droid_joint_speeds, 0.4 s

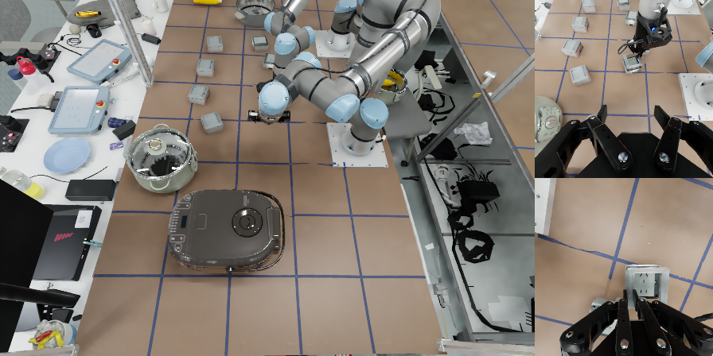R joints 135 -60 92 -122 -90 -62, 366 181 79, 0 0 -100, 96 29 0, 15. L joints -47 -87 -105 -99 68 137, 426 452 256, 0 -50 -87, -100 -1 0, 88. Camera 469 1124 1033, -4 -48 -87, -100 0 5

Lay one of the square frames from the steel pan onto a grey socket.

[0.00, 0.02, 0.01, -0.03, 0.00, 0.01, 1.00, 0.00, 0.00, 0.00, 0.00, 0.00, 0.00, 0.00]
